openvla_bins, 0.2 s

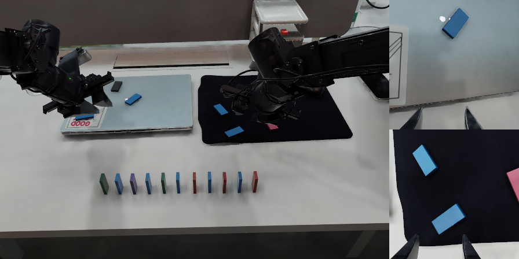R 116 -34 689, -23 26 94, 94 33 14, 36. L -211 -53 695, 38 25 89, 90 -34 -28, 36. Camera 520, -3 -74 -68

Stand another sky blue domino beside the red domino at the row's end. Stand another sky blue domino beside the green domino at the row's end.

124 124 138 144 122 108 110 131 121 139 148 134 148 110
